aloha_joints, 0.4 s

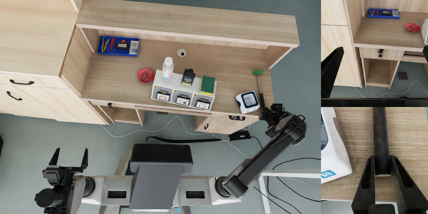R joints -46 152 -65 -55 40 -23, 399 -632 18, 85 -4 -53, -4 -100 0, 20. L joints 0 0 0 0 -1 0, 126 325 286, 99 -1 -12, -1 -100 3, 105. Camera 54 -10 1018, 33 -1 -94, 0 -100 1
[-0.001, 0.001, -0.006, -0.008, -0.009, -0.007, 1.00, -0.810, 2.657, -1.135, -0.967, 0.699, -0.393, 0.19]

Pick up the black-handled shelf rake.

[-0.001, 0.001, -0.006, -0.008, -0.009, -0.007, 1.00, -0.831, 2.541, -1.069, -0.900, 0.717, -0.409, 0.00]
